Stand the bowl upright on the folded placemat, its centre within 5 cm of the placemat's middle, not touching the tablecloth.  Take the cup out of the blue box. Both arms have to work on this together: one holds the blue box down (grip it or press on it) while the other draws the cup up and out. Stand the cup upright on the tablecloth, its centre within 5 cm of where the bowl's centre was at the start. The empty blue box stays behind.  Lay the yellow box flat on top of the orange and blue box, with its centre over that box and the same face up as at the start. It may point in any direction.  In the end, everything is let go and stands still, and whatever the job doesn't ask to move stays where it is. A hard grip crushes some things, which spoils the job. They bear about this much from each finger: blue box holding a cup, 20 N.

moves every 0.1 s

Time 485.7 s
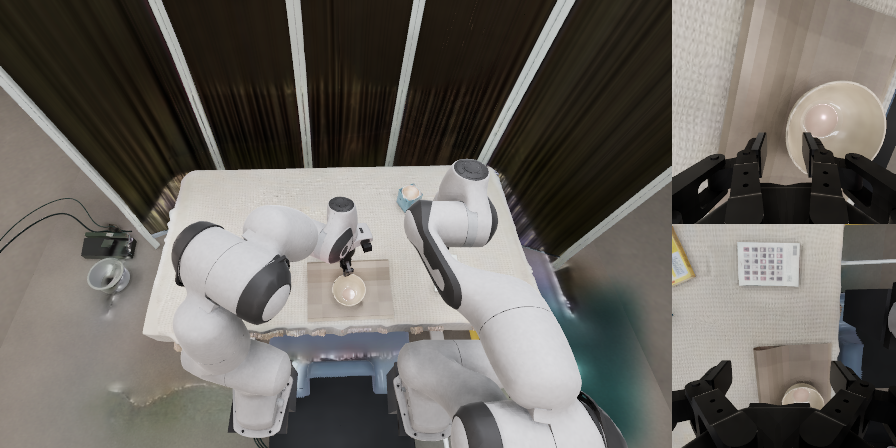C559 R567729369499600502499502400085e568647249 L507782374504599487529486405031e456642309

R504508513501501506493 L525467534502498497510
R508516525502502511493 L536489544503497496510
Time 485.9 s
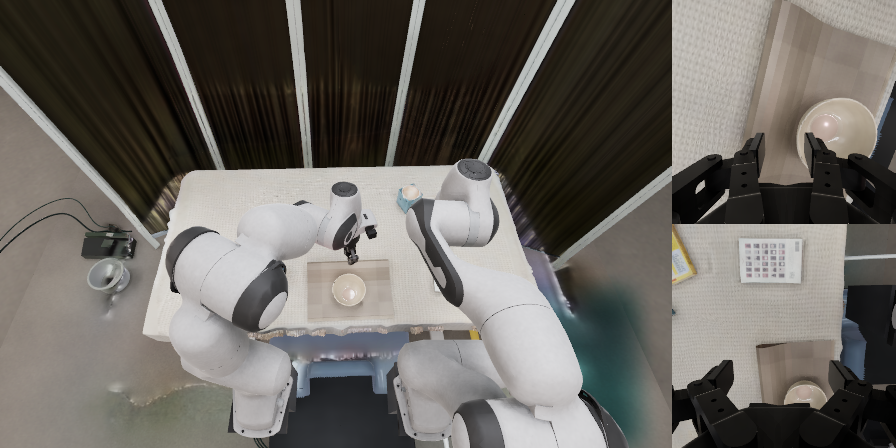C559 R568730371494600503498503400080e569645252 L512774382507599489530488406038e456642309

R516529544502502519484 L545506550503496496513
R518534554503503523488 L545505551503496497506
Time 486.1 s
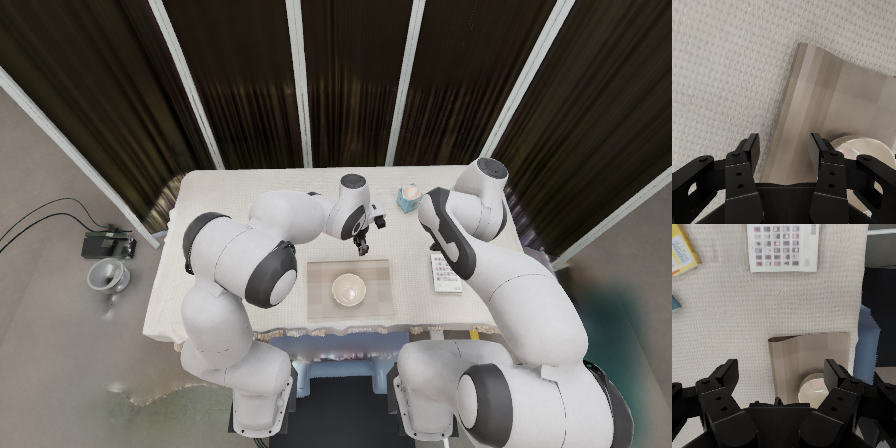C559 R571737381480598505495504400070e572641263 L521776392510599492533489406045e458646319

R519536561504503525480 L543497551504497497511
R519535560504503525488 L542498549504497497507
